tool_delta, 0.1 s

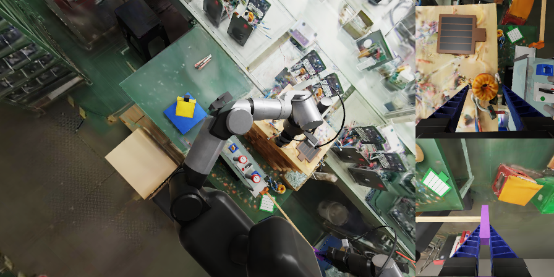R 717 818 -521, -22 96 -18, 64 0 -77, 18. L 496 739 71, 34 89 -32, -68 0 -73, 79. Camera 1058, 15 98 10, 99 -16 0

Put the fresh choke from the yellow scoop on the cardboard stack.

R500500500500500500482 L500500500500500500503
